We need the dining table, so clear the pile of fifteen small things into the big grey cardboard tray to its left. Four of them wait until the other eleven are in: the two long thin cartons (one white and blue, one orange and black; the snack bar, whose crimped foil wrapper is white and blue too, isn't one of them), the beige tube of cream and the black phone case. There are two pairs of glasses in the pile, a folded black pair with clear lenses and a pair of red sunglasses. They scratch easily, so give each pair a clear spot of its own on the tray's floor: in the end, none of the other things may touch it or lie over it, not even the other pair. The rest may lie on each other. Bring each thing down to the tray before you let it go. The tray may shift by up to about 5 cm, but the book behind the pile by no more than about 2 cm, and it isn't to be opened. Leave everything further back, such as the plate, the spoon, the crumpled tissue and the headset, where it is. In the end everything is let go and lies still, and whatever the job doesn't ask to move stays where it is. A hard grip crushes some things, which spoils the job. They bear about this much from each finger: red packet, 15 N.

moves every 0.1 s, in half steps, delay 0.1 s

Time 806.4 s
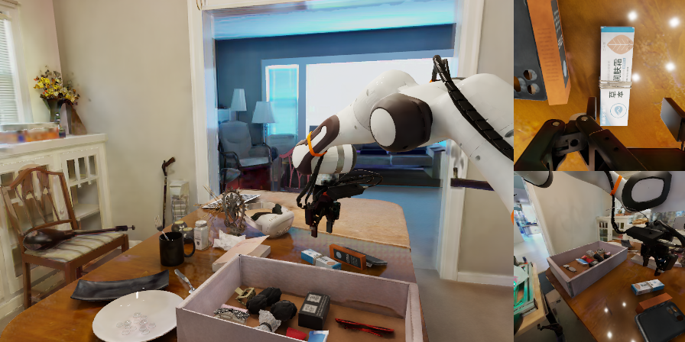C511 R557608518500600500418499442065e582505406

hold
R504498500
R504496500
R503498497
R503498497
R502498496
R502498496
R502498496
R502498496
R502498496
R502498496
R502498496
R502498496
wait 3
R498516504
R495534511
R497562512
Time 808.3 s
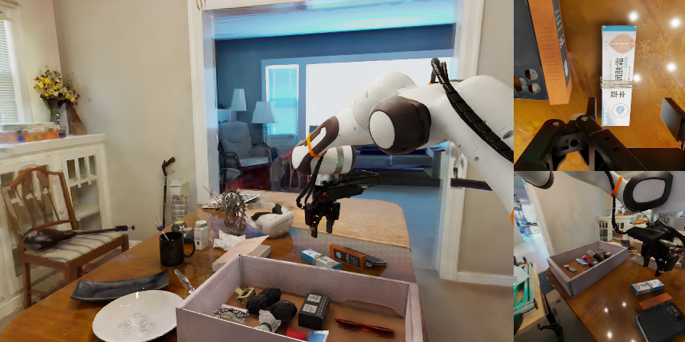C511 R557608518500600499418500443065e582506406

R496586514
R495576517
R490576522
R487568525505500502500
R486552527507500505500
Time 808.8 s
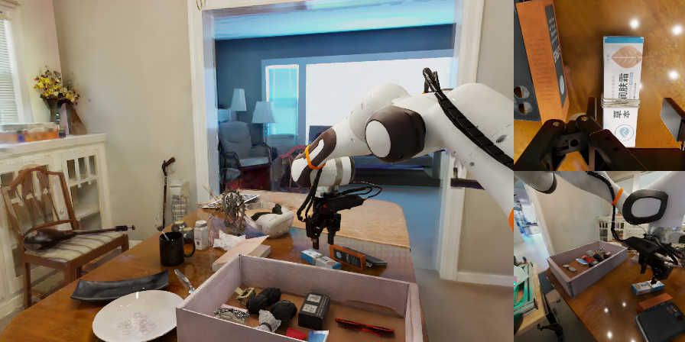C511 R559619517503600497418500442065e581510408

R485550529507500505500
R485546529507500505500
R485544529507500505500
R485538529506500507500
R485536529506500507500
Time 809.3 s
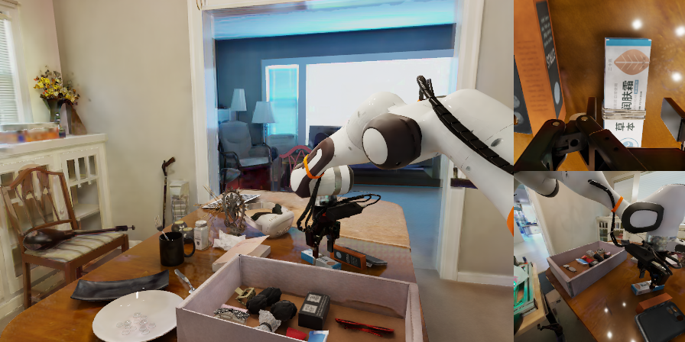C511 R559625517504600497419501442065e580513409

R485534529506500507500
R486532527506500507500
R488532523506502507500
R490530518506502507500
R491528516506502507500
